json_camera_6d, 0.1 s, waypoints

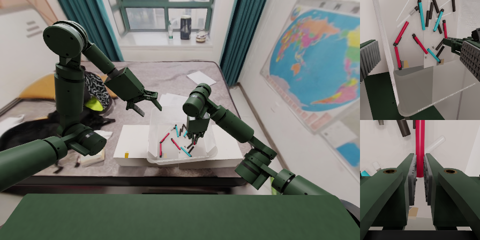R 80 121 689, 0 64 76, 99 -11 9, 8. L -126 -35 564, 42 54 73, 91 -26 -33, 85. Base. Head 0 50. Camera 756, 0 -65 -76
{"right": {"position": [0.080, 0.121, 0.689], "rotation": [-0.141, -0.757, 0.638, 0.990, -0.107, 0.091], "gripper": 0.008}, "left": {"position": [-0.126, -0.035, 0.564], "rotation": [-0.010, -0.802, 0.598, 0.906, -0.260, -0.333], "gripper": 0.085}, "base": [0.000, 0.000, 0.000], "head": [0.000, 0.872]}

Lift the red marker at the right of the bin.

{"right": {"position": [0.081, 0.111, 0.678], "rotation": [-0.136, -0.754, 0.643, 0.991, -0.098, 0.094], "gripper": 0.004}, "left": {"position": [-0.127, -0.034, 0.564], "rotation": [-0.024, -0.803, 0.596, 0.903, -0.273, -0.332], "gripper": 0.085}, "base": [0.000, 0.000, -0.001], "head": [0.000, 0.870]}
